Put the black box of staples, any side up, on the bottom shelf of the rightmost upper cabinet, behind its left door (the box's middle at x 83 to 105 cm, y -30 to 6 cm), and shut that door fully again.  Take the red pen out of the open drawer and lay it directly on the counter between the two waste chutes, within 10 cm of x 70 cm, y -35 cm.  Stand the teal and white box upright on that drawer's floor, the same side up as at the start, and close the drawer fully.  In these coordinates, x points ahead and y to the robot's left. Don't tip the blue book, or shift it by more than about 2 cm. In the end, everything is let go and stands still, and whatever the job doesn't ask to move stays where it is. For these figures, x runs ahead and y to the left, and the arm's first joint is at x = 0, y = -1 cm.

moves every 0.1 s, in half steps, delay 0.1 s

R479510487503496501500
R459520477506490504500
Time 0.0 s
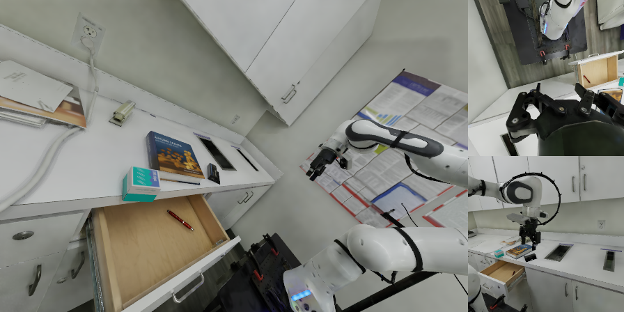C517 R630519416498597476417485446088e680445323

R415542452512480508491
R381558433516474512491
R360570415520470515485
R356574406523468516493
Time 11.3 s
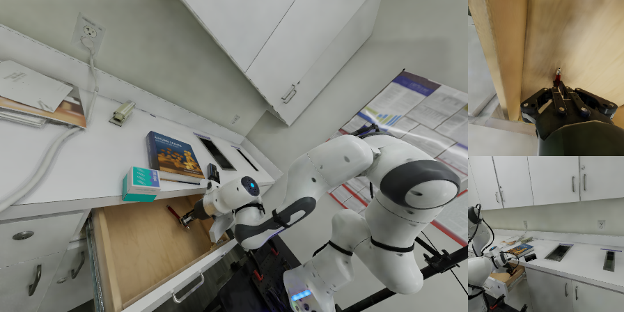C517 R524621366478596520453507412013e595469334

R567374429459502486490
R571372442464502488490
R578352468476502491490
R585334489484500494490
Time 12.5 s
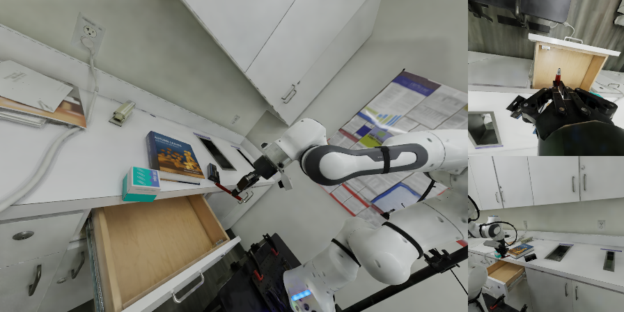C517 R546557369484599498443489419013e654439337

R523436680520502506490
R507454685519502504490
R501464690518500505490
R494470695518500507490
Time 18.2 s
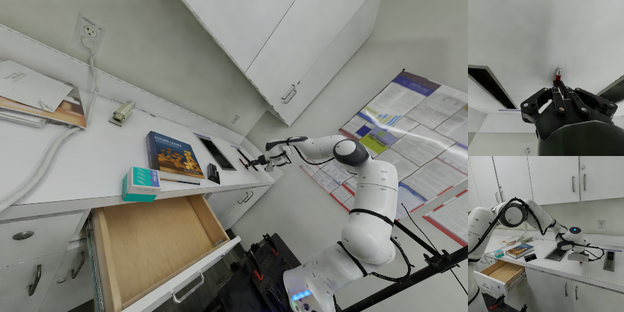C517 R590584516464588529437500423014e636468400

R500500496500500500518
R500502496500500500508
R502502495
R503502497
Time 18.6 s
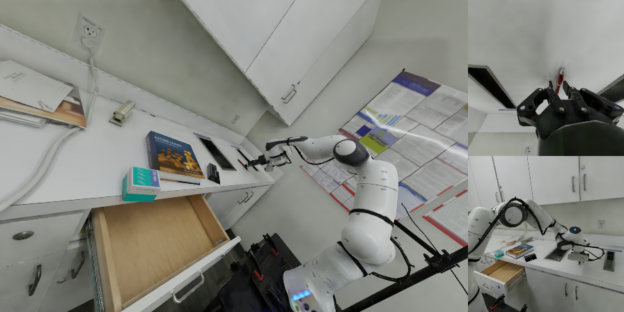C517 R590583516464588529437500423033e636468400

R503502497
hold
hold
hold
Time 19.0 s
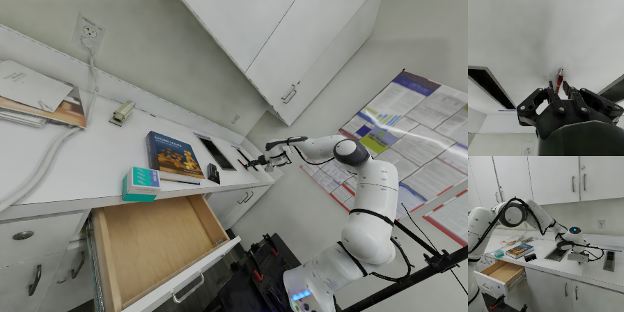C517 R590584515464589529437499423032e636467400

hold
R500472496
R501446488
R501394473
R501354458
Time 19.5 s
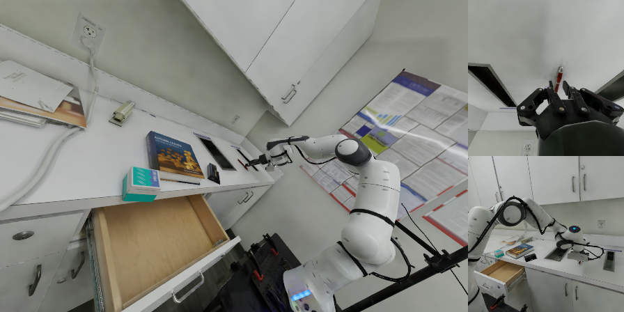C517 R590578516463588531437501423032e637464396

R488340424494500496500
R478344396491502495500
R456382360488504492500
R439420337484506489500
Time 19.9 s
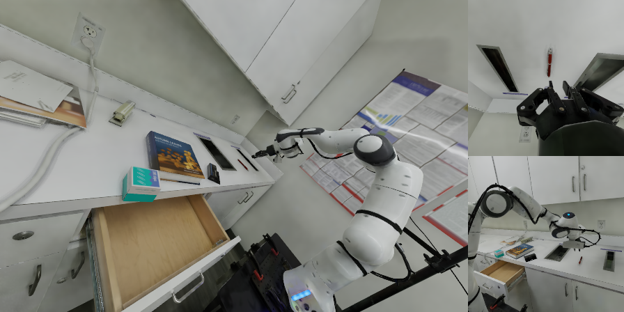C517 R586556508463587532437501423032e639454385

R424462324482508488510
R419488322483510486510
R419502326483512486513
R419504332485512487500
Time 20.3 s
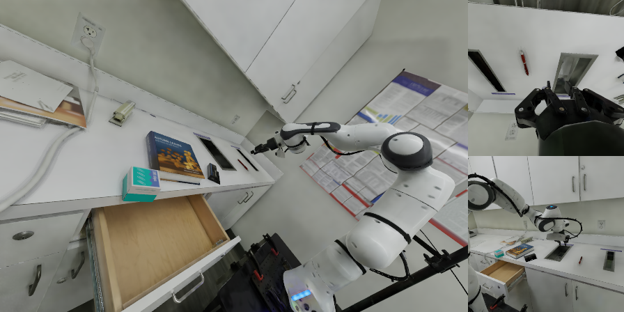C517 R571548483467591527435499424043e641446369

R420502339487514486508
R418500344487514486500
R416498345487514486508
R417498347487512486500
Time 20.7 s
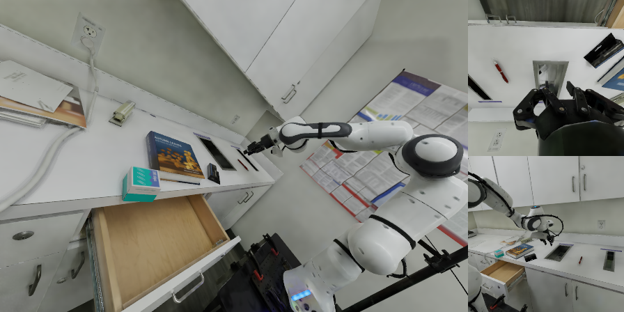C517 R555549458473594522432497427052e642443360

R417498351489512485508
R416498354489514485500
R415498356489514485508
R414496359491514484500
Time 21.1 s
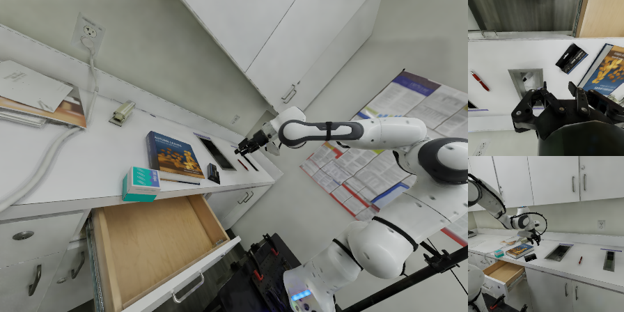C517 R538550428478596516429496430061e641442354

R409494363491514484508
R402492368491514484500
R397494371491516484507
R390500374492516482500
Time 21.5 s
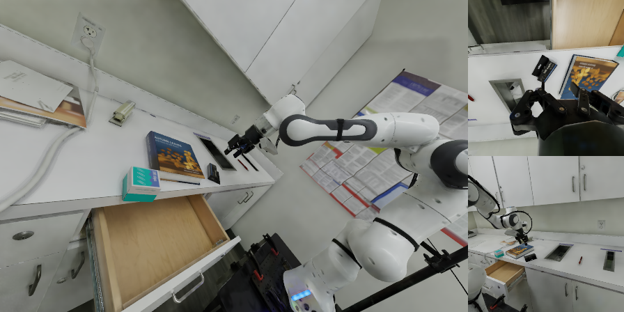C517 R526549406483598512427495432069e638442351

R386504376492516482508
R382506377492514482505
R380506376493514484508
R378506377493514484500
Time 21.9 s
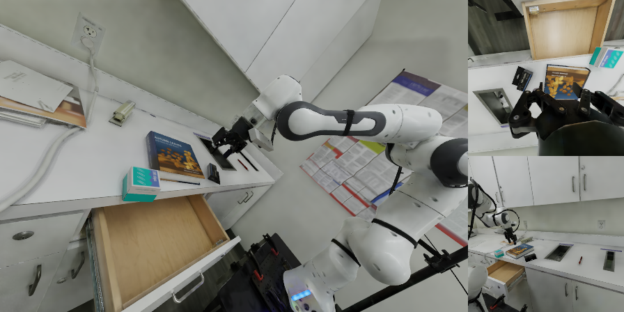C517 R510549378489599506423495436078e628445351

R375512376493516484510
R373516377493516484507
R376536382495516483506
R376554389495514485500
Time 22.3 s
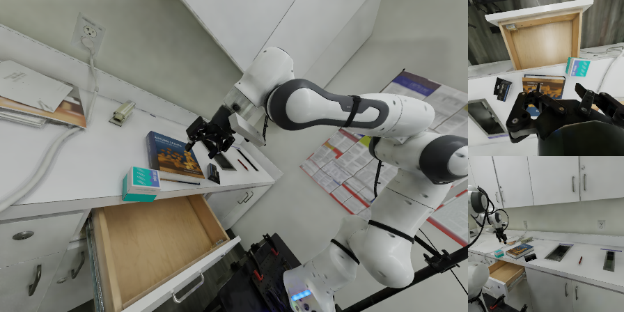C517 R496549357494600501421495439088e616451350

R395582415499512487500
R411604441501510488500
R436598474504510489500
R449582494506510493500
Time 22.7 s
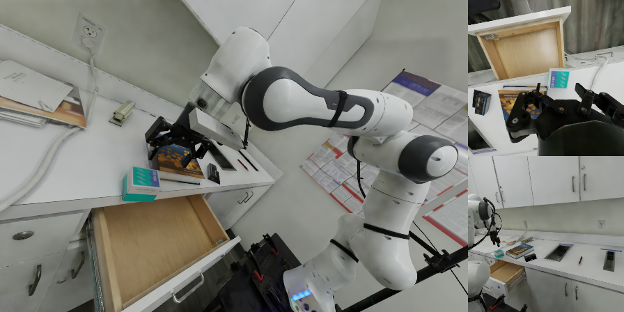C517 R483562338498600497420497440088e601461349

R461548511507508495500
R470522520507508497500
R475508522506508499500
R482504523508508499500
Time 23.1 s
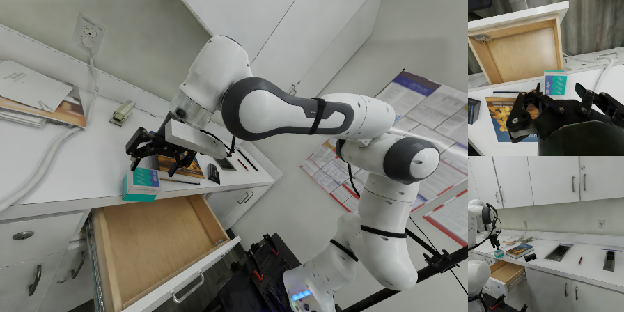C517 R481567337499600496419497441088e596466348

R486508524508506499500
R488510523507506497500
R488510518505506498500
R492508512505504496500
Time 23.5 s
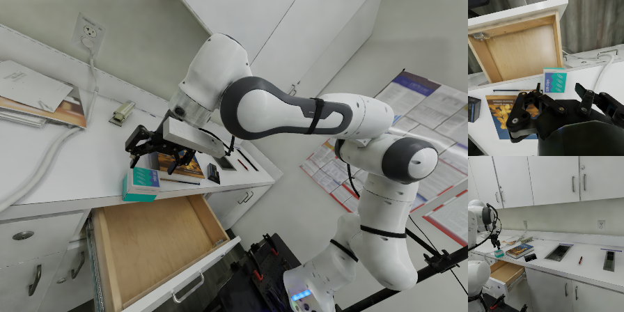C517 R479567339499600499418498443088e595467348

R496504506
hold
hold
R503496501
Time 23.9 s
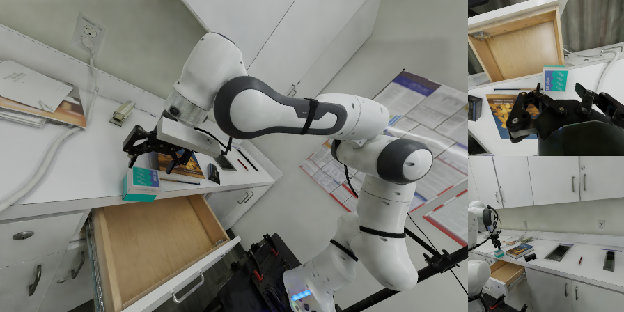C517 R478568340500600500417500444088e594469348

R503498501
R503498501
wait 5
R504510500
R504520500
R504530500
R504538498
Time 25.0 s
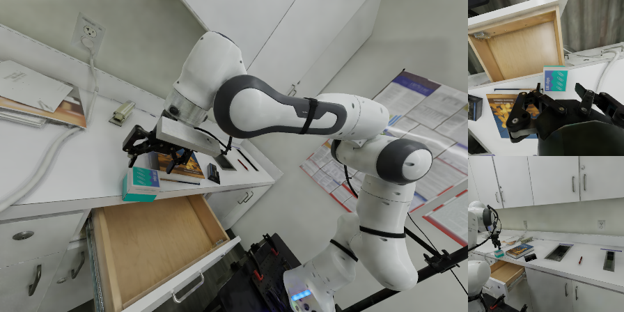C517 R478568340501600500417501444088e594469348

R502544499
R497544499
R493546499
R492548497499500507500
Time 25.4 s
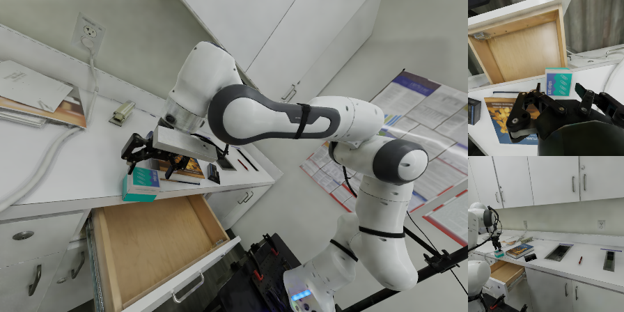C517 R480574340503600500418503444088e592471348

R492548497499500507500
R493546499501500506500
R493534499
R492522497501500506500
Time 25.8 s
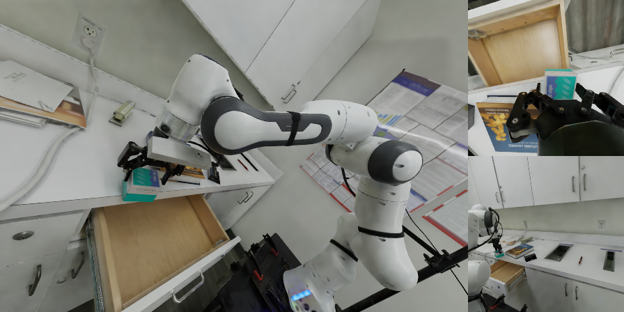C517 R480580340503600500418502443088e591473349

R492512497499500507460
R492508497499500507460
R495506498501500506460
R495506498500500504460
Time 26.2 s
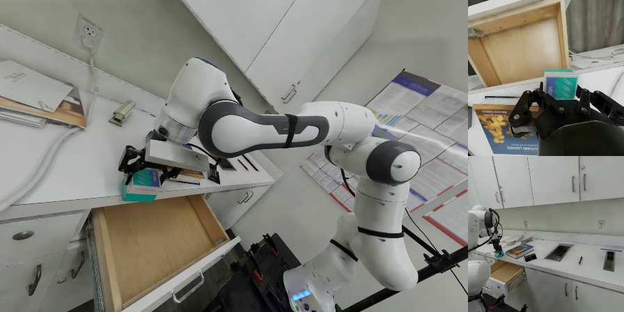C517 R479580340502600500418502443073e591473349

R499508498500500504460
R499508498500500504460
R499508498500500504460
R499508498
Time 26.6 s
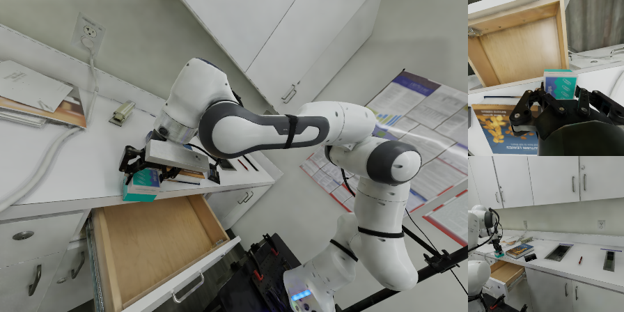C517 R479580340501600500418501443071e591473349

R499508498
R497508499
R497508499
R497508499
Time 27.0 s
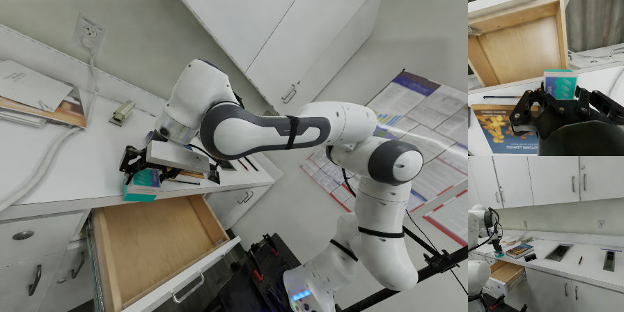C517 R479580340500600500418500443071e592472348

R497508499
R497508499
R497508499
R497508499
R497508499
R497508499
R497508499
R497508499
R497508499
R497508499
R497508499
R497508499
R497482499
R497456499
R504410498
R512364501
R545356508
R581366515498500495490
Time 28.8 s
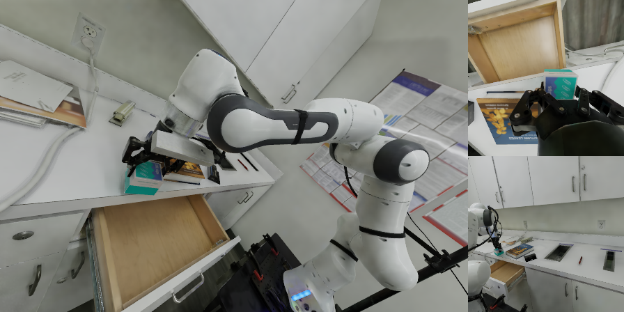C517 R478569341497600501418498443071e596467348

R634408526497498493490
R676446536496494491490
R705472543494492492490
R714480543496492495490
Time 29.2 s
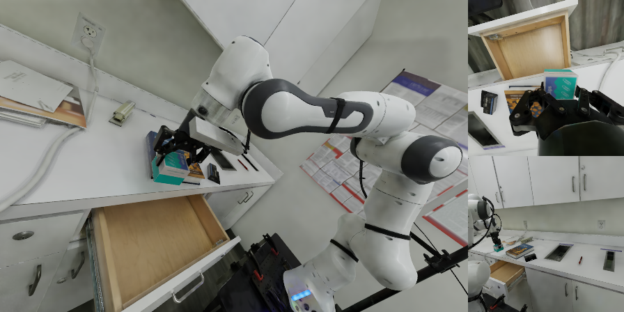C517 R494560346499600502418500443071e609455348

R713488541495492498490
R710494539496490500490
R679524530496492502490
R650554523499492503490
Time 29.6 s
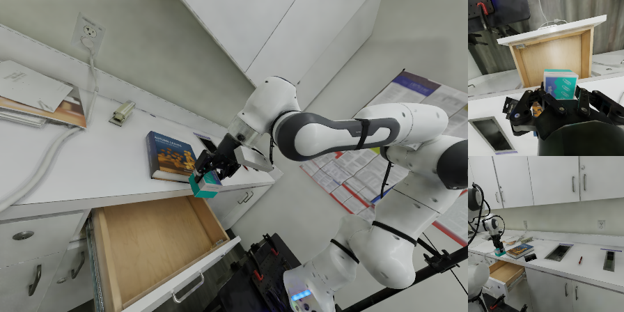C517 R522562354501600500419501441071e626445347

R602598512499494503490
R561632504496494502490
R526656499496494502490
R503670501
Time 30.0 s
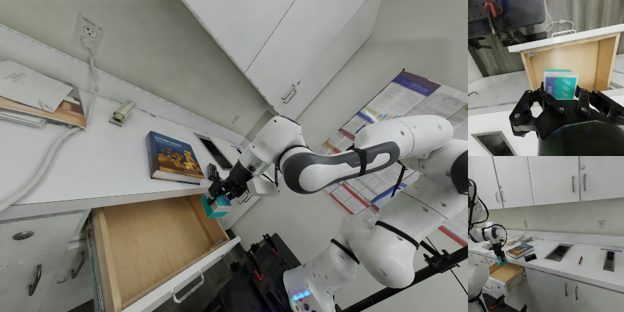C517 R536580355500600501420500440071e629444347

R490668502
R483664501
R478632501
R473602499
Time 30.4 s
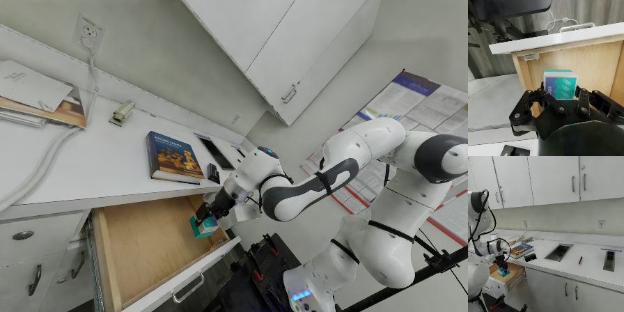C517 R539606355500600499421499439071e615452352

R468572501
R464554503
R467542504
R469538505
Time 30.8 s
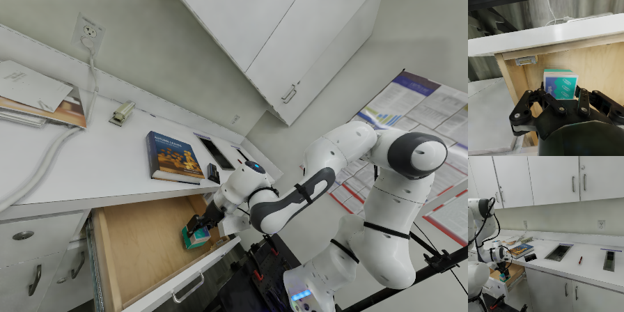C517 R539616355500600499421499439071e606458354

R471524504
R471514504
R472504506
R474498505
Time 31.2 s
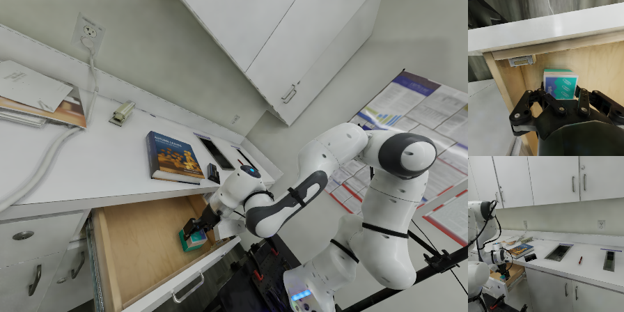C517 R538620355500600499421499439071e603461354

R476498504
R476498504
R480500504
R488500503
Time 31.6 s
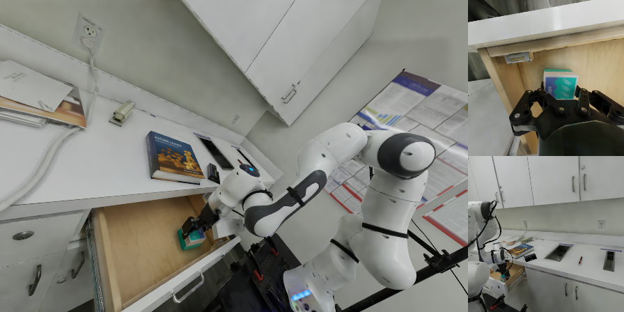C517 R536620355499600499421498439071e602461354

hold
hold
R504500500
R504500500
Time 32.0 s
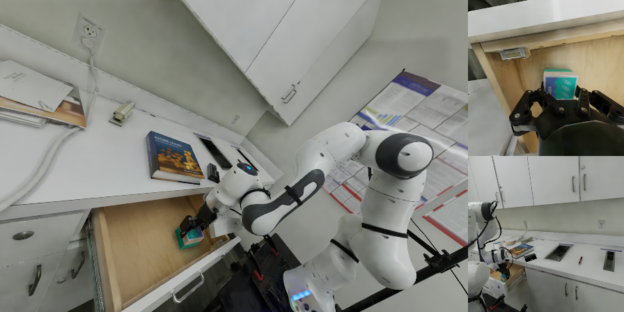C517 R535620355499600500421499439071e601462354

R504498500
R504498500
hold
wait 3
R504498500500500500518
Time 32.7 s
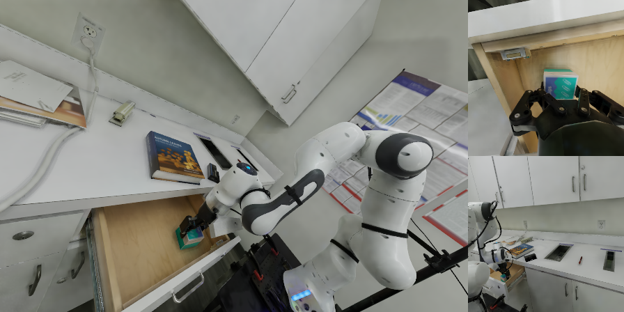C517 R535620355500600500421500439071e601462354

R504498500500500500518
R504498500500500500518
R502498499500500500512
hold
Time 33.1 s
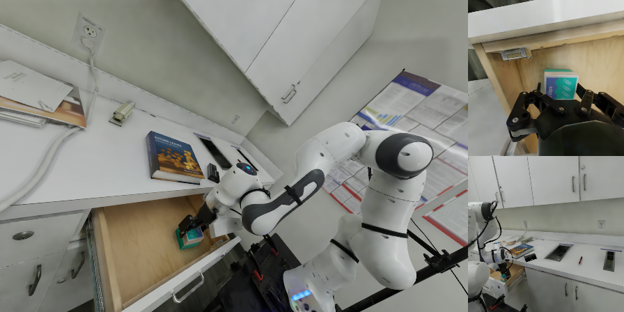C517 R535620356500600500421500439088e601462354

hold
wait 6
R502474499
R502450499
R503398497500500500490
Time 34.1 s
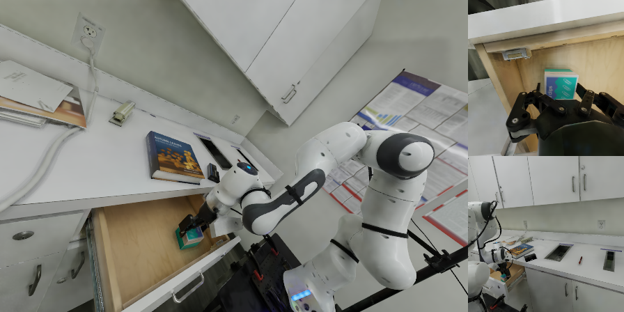C517 R535619356500600500421500438088e603461354

R508356492499502498490
R521338484499500498478
R534336478502496499487
R572374460507490497465
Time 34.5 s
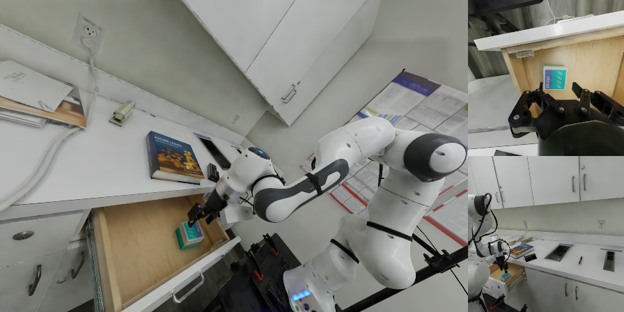C517 R535598354501600502421502439067e617451350

R602412444515484494475
R633456424522480490460
R651484411530478489465
R646506414531478491460
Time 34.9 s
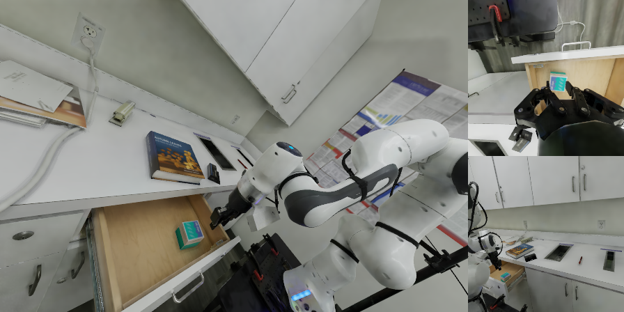C517 R548588347505599510426510434041e632443344

R633518424530480493464
R594548450523484497474
R557574470514488498484
R519598487506494499493
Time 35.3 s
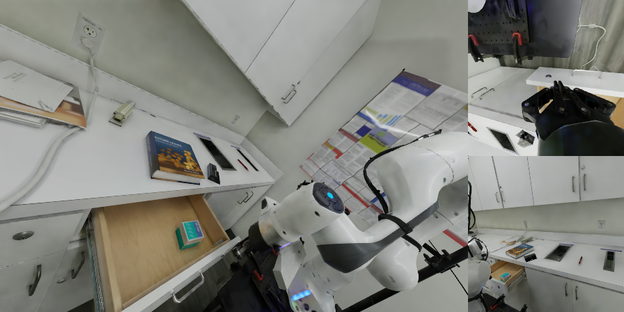C517 R570592336507595529434526429000e638442338

R491620489
R480614485491500500500
R473602484488502497500
R470570481488502499500
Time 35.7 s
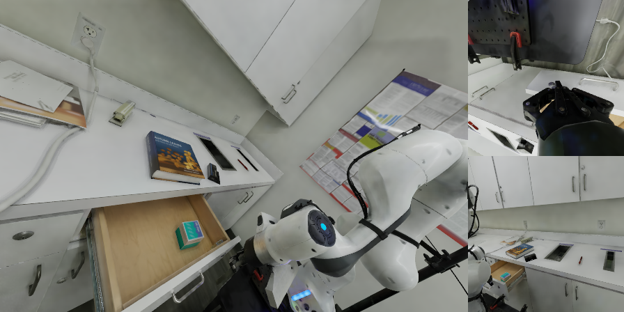C517 R573606338507594532435529430000e627445340

R469544479491500500500
R471526478492500501500
R474516476492498501500
R478514479493498503500
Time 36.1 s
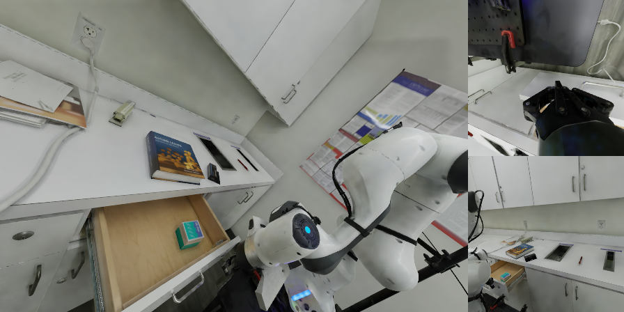C517 R571609338508595531435529430000e620448342

R480512478492498501500
R483512481494498501500
R490512487
R494508492
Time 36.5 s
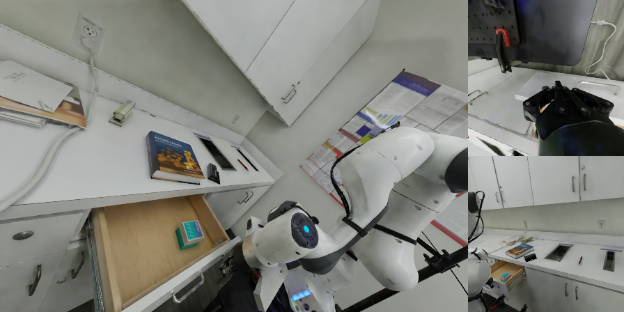C517 R569611336507595529435526429000e618449342

R498504496
hold
hold
R501496502
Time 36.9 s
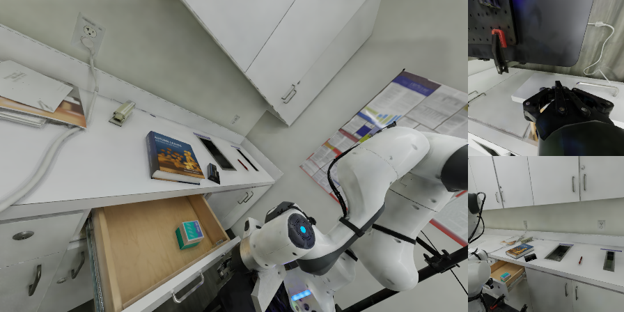C517 R569612335507596528435526428000e617449342

R501496502
R501496502
R501496502
R501496502
R501496502
R501496502
R493496510
R486496517
R479496522
R477498523
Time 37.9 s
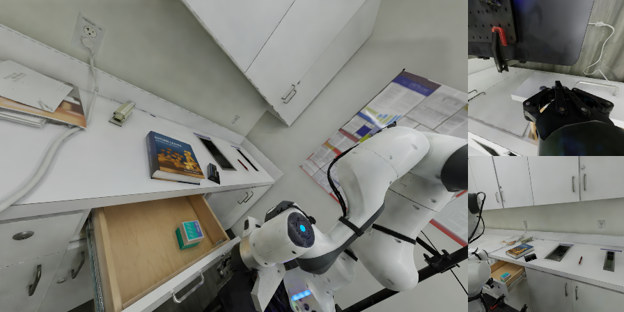C517 R567611336507596528436526428000e617449343

R477500523
R479502522
R476504526
R473506532
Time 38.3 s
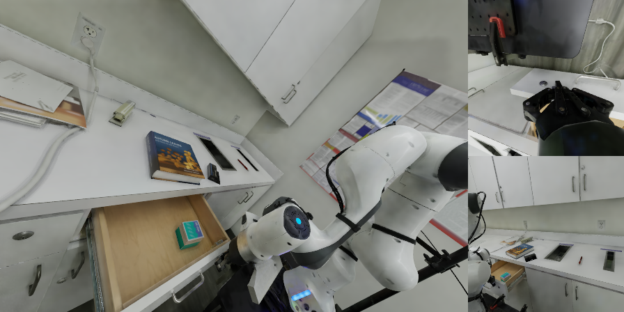C517 R565610338506596528436526428000e617450343

R455506546503502503500
R441508559509500505500
R425510573517496510500
R414514582524494515500
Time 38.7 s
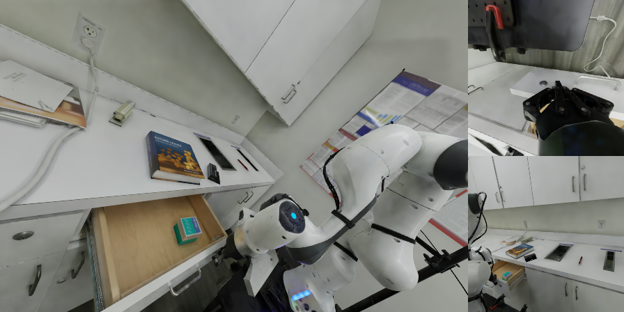C517 R561610342505595530436526427000e615450344

R407516587530494518500
R407518587534494518500
R407518587535494520500
R408520584537494519500
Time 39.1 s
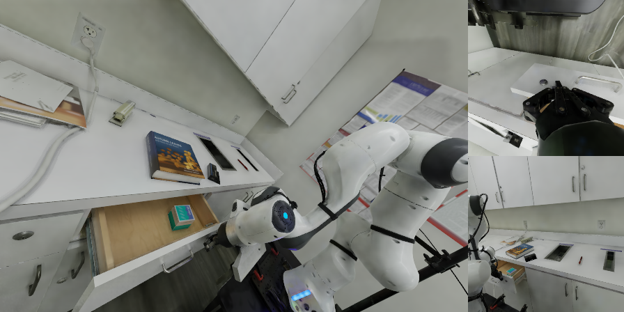C517 R550611353494591540438529427000e611453345

R406522583535494520500
R406522583535494520500
R408522580532496519500
R413520576527496516500
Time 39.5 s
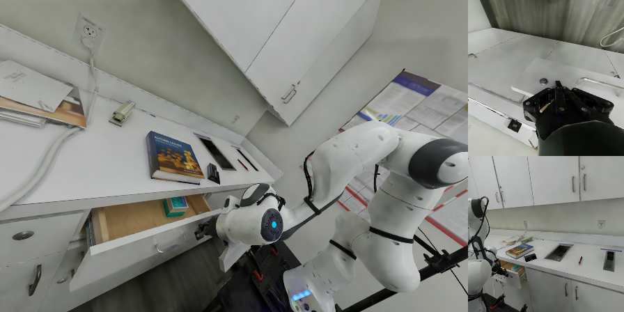C517 R537612365483582554439535428000e605458344

R423518567519500513500
R428516560513502510500
R439514551510502507500
R448512545508502503500
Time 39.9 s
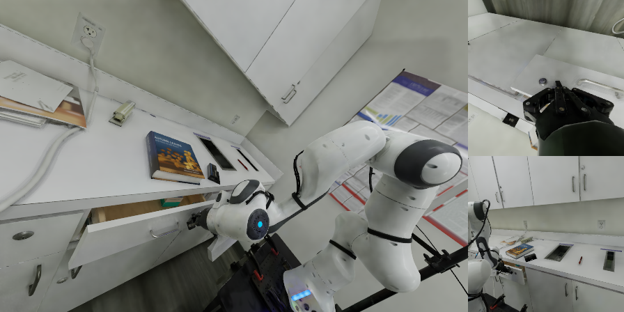C517 R530613371479578559439536430000e601462344

R455512537505500502500
R461512535
R464512533
R464512533
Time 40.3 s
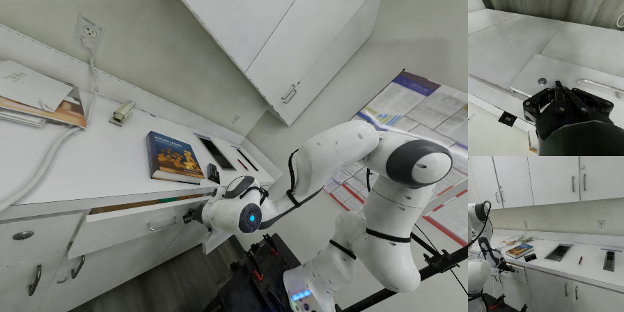C517 R525613375479577560438536431000e599464345

R464512533
R464512533
R470512526
R477512521
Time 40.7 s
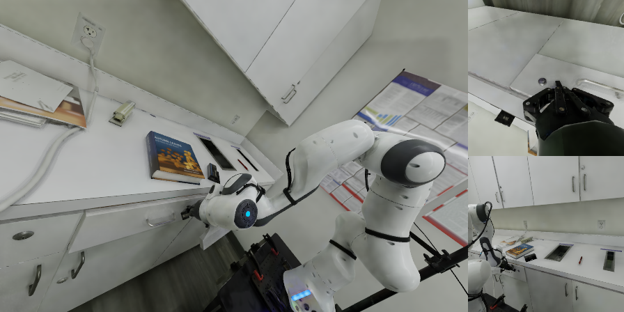C517 R522613378478577561438537431000e597465346

R481512517
R486512513
R487512510
R489510509
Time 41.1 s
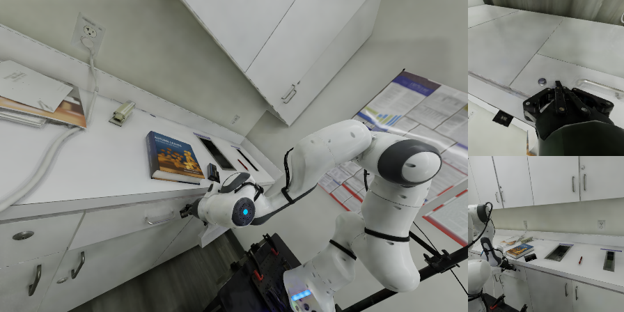C517 R521613379478577561438537431000e597466346

R490508511
R490506511
R490504511
R490504511
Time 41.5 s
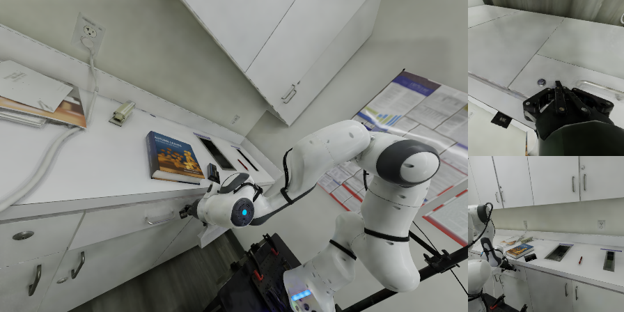C517 R521614379479577560438537431000e597465346

R490504511
R490504511
R490504511
R490502511
R490502511
R490502511
R507492495
R525482478
R552456464501502502500
R577430451500502504500
R597384472497506512514
R608346502495510518512
R609318533491512524519
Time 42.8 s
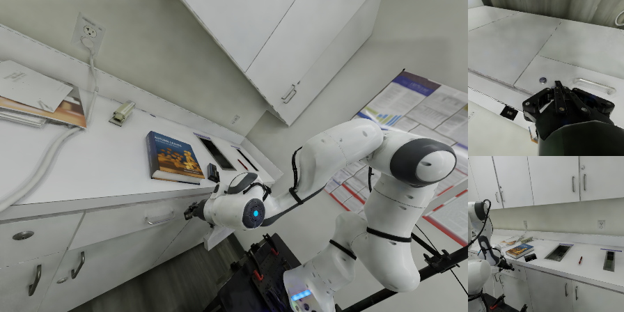C517 R526604375476577559437534430012e607457346

R608308551487514525510
R607310560485512526517
R607316560485510524509
R607326560488508523515
